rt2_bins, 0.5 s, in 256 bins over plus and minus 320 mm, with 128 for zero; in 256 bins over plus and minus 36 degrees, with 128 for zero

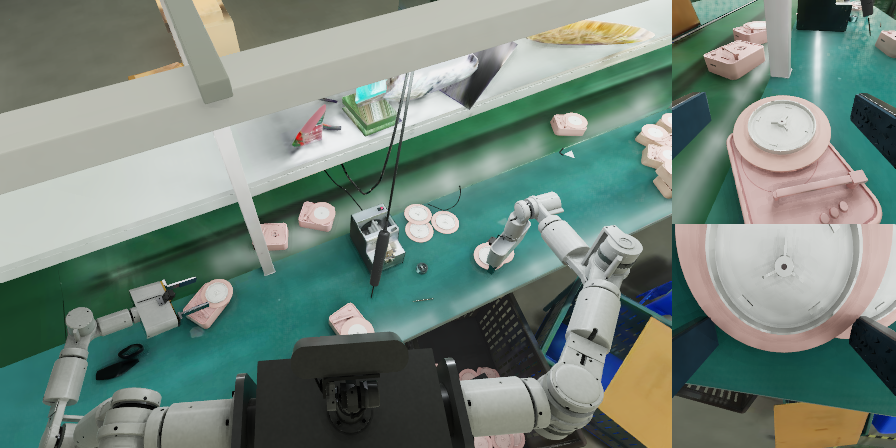R 506 -575 41, 1 -13 -99, 64 -76 11, 86. L 440 434 104, 47 -81 -35, -87 -50 -1, 93. Camera -103 21 1254, 56 -3 -83, -7 -100 -1

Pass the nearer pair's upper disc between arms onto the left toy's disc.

0 125 155 134 139 131 143 38 128 128 128 128 128 128 0
